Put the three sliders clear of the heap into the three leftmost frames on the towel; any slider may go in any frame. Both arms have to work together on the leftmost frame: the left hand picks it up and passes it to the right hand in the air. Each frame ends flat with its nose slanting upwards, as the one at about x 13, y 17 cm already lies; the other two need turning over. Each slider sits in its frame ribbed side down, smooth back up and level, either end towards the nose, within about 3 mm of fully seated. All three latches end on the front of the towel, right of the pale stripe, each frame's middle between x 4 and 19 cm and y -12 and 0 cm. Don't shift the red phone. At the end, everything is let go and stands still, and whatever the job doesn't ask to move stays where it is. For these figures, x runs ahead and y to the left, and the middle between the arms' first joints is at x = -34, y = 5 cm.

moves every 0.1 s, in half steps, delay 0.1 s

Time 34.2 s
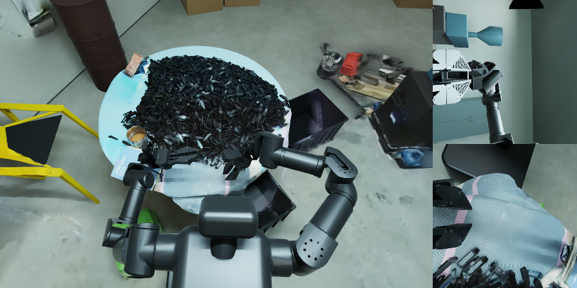C558 R509779377451586485469498595025e610701337 L482732381594466498498500400015e412762302

R414398478489518564500e540504467
R428380498489524564500e537504466
R447374516490526559500e533504467
R468382530490528553500e528504471
R484398535493526543500e523502474
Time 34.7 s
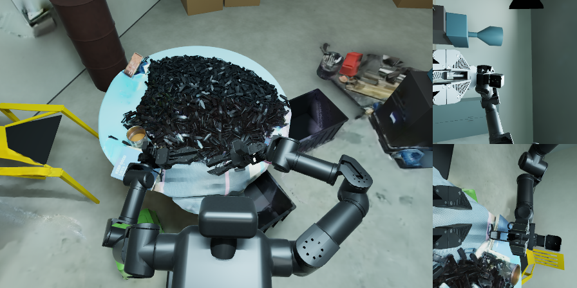C558 R492748377410544494491495599025e618702329 L482732381594466498498500400015e412762302

R499426531493522531500e518502481
R500456520495514516500e510502487
R501484507498506507500e504502495
hold
hold
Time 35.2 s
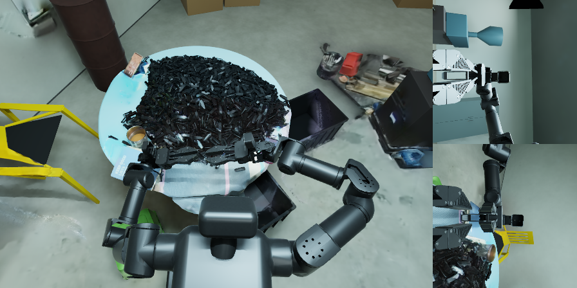C558 R491737382405531502502498600025e621702326 L482732381594466498498500400015e412762302

hold
hold
hold
hold
R488504501
R480508503
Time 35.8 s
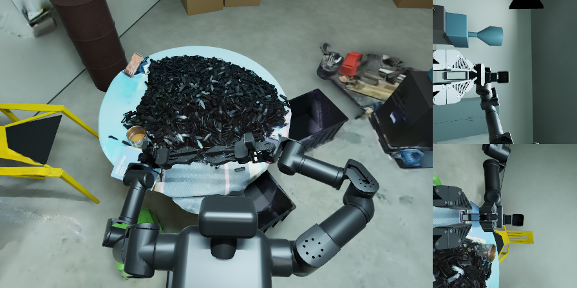C558 R491737382405530503503498600025e621702326 L482732381594466498498500400015e412762302

R476508501
R478508502
R480508500
R483508501
R487506500
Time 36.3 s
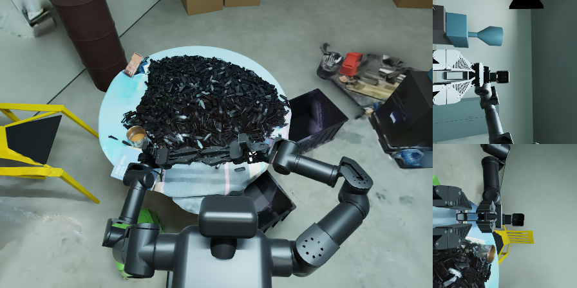C558 R486739382405530503502499600025e618703329 L482732381594466498498500400015e412762302

R494502502
hold
R500500500502500499495
R500500500502500499495
R500500500502500499475
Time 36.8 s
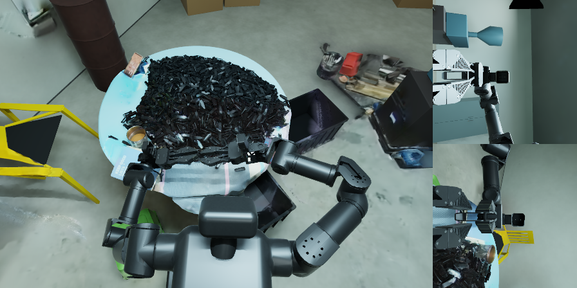C558 R485740382405530503502498600023e617704330 L482732381594466498498500400015e412762302

R501500502502500499478
R500500500500500500485
R500500500500500500485
R500500500500500500485 L500500500498500501514
L500500500498500501512
R506498501 L496502501500500500510
